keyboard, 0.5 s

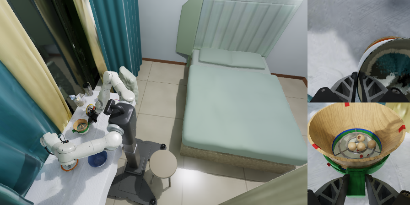R -668 1446 897, -61 68 -40, -55 1 84, 24. L -769 1358 565, 5 100 7, 37 5 -93, 3. Camera 1519, 0 78 63, 100 0 0

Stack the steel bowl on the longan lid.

R> x24 L> a1 f6 s11 k3 l1 x3
